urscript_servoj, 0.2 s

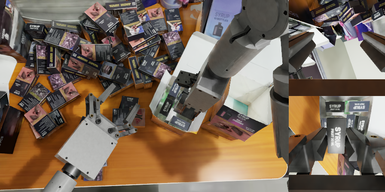R joints 152 -88 -90 -70 12 130 -37, 485 -207 207, -1 0 -100, 88 -47 -1, 25. L joints 8 94 51 -92 4 80 54, 511 -47 173, 82 -48 -31, 57 75 34, 67. Camera 353 -82 728, 28 -3 -96, -2 -100 2
servoj([2.6555, -1.5424, -1.5743, -1.2262, 0.2085, 2.2671, -0.6480]) # right
rq_move(170) # right
servoj([0.1318, 1.6351, 0.8973, -1.5978, 0.0668, 1.3996, 0.9406]) # left
rq_move(26) # left

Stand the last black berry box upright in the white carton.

servoj([2.6573, -1.5410, -1.5696, -1.2196, 0.2129, 2.2608, -0.6484]) # right
rq_move(194) # right
servoj([0.1240, 1.6317, 0.8964, -1.5978, 0.0655, 1.3937, 0.9443]) # left
rq_move(23) # left
